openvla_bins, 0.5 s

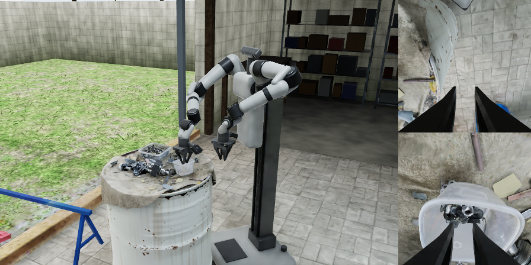R -73 150 1783, 2 94 33, -68 26 -69, 22. L 115 122 1685, 0 94 33, 83 19 -53, 21. Camera 823, 0 -94 -34

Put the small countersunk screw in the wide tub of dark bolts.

69 115 183 121 94 85 60 128 128 128 128 128 128 59
